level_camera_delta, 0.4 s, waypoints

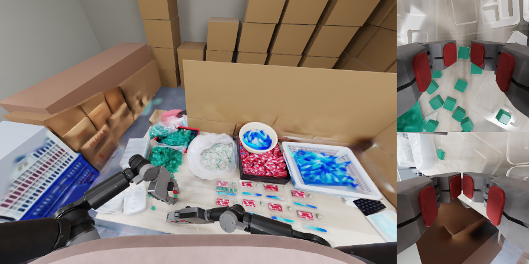R -162 878 162, -78 62 6, 62 79 -6, 11. L -133 891 285, 30 95 -2, -11 1 -99, 18. Base. Camera 901, 0 73 69, 100 -1 0

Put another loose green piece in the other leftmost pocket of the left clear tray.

R500500500500500500499 L501498499500501500500 B500500500
